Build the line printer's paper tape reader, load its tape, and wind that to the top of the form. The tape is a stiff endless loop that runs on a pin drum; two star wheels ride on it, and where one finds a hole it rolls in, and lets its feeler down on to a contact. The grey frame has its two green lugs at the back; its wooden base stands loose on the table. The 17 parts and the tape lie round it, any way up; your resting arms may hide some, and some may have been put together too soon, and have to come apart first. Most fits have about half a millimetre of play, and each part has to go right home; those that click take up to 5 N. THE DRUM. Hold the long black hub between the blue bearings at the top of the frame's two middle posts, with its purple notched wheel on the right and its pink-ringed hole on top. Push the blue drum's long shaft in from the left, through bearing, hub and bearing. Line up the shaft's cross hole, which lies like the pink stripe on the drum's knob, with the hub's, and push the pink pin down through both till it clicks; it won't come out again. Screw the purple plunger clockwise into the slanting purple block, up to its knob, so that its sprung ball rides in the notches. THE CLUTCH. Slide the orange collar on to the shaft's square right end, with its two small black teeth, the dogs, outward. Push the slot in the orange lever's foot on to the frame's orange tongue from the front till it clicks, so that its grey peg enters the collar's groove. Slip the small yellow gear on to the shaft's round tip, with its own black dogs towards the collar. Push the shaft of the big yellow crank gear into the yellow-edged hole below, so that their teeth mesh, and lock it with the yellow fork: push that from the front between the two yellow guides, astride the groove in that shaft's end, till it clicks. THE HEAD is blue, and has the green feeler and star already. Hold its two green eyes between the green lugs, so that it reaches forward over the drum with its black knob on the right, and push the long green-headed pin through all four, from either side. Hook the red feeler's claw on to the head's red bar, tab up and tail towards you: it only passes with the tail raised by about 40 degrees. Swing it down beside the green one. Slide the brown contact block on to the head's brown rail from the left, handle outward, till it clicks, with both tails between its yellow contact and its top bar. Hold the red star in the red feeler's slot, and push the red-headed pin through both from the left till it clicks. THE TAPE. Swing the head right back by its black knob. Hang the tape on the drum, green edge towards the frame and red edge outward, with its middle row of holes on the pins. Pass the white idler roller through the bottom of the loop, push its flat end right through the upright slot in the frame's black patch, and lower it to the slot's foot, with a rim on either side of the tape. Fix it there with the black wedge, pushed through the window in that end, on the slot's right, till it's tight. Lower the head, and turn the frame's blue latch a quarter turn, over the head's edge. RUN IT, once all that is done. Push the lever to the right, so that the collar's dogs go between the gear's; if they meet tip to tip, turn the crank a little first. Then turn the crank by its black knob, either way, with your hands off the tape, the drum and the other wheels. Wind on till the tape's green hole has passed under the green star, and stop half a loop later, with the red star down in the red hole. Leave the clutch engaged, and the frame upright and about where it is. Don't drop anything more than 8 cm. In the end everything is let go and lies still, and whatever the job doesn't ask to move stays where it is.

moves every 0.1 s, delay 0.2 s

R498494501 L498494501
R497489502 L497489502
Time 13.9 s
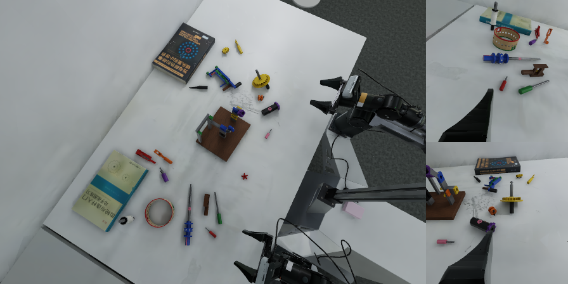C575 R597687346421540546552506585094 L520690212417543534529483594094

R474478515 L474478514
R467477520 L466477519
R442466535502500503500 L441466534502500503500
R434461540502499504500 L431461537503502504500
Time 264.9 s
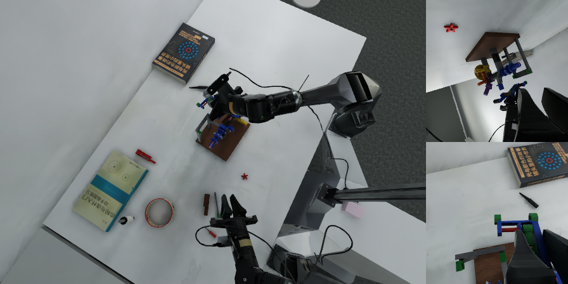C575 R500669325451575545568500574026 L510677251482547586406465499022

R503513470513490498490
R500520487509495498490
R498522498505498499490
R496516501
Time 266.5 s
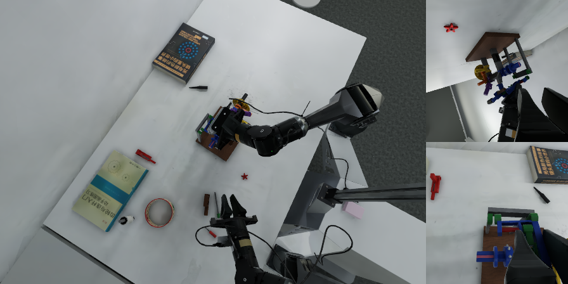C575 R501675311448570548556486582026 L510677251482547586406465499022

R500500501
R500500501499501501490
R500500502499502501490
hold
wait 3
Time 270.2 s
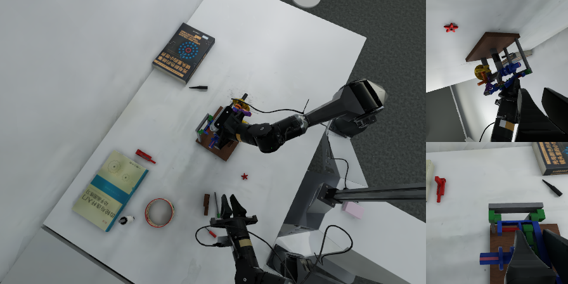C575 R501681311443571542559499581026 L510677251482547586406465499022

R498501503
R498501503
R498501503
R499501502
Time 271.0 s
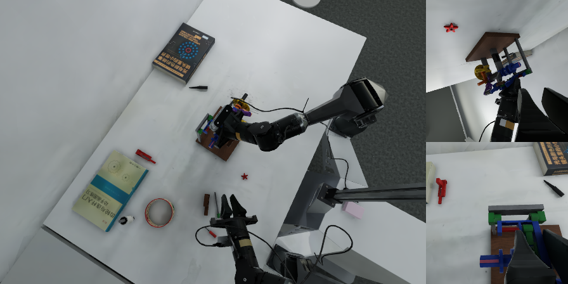C575 R500681312442571541558501581026 L510677251482547586406465499022

hold
hold
hold
hold
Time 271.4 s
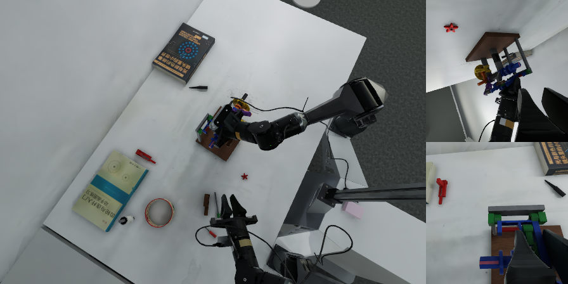C575 R500681312442571540558502581026 L510677251482547586406465499022

hold
L496507494498499498500
L493514488496497495500
L489524477492495491505
L488531469490494489505
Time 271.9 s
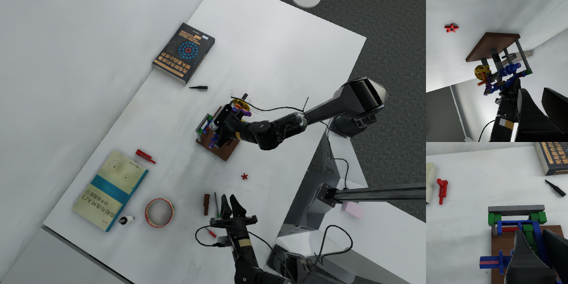C575 R500681312442571540558502581026 L510678250481548586406467498022

L488539457487493485508
L490544448486492482506
L496546444486492479508
L502545444488492478505
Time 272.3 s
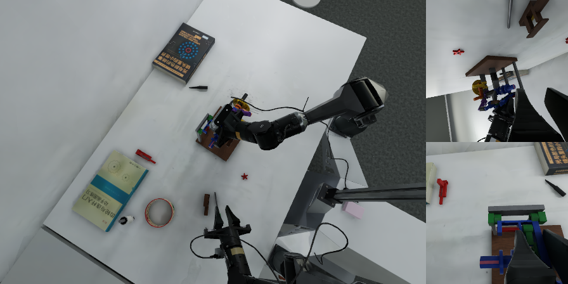C575 R500681312442571540558502581026 L504690237482561577402481493032

L507541457491494481500
L509539468493495484500
L507531487496498490500
L504525499497498494500
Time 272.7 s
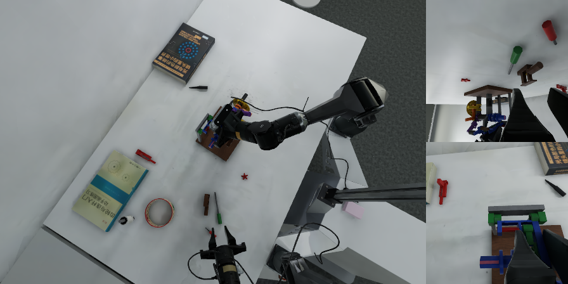C575 R500681312442571540558502581026 L505703222491572569401501485036

L503516503498499498500
L502508503
L502504501
L503503501
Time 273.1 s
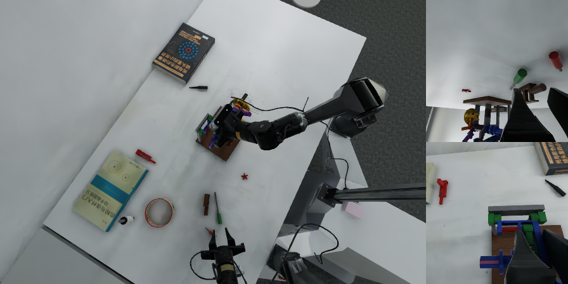C575 R500681312442571540558502581026 L505709222492574567402505483036

L503503501
L503502501
L503502501
L502501500
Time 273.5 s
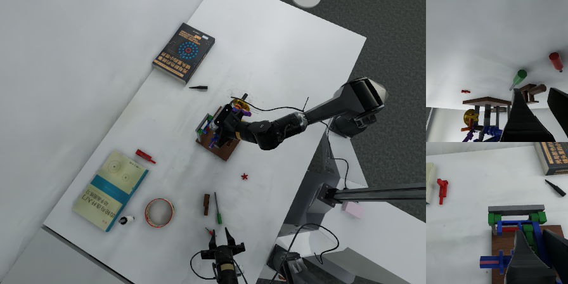C575 R500681312442571540558502581026 L505709222492574566402505483036

hold
hold
hold
L500505505
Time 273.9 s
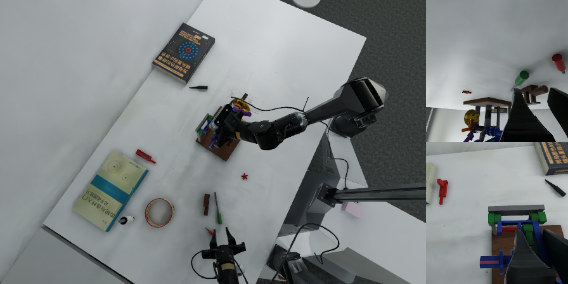C575 R500681312442571540558502581026 L506710222493574566402505483037

L500510509
L499513513500501500500
L498513513
L498509510
L498508508
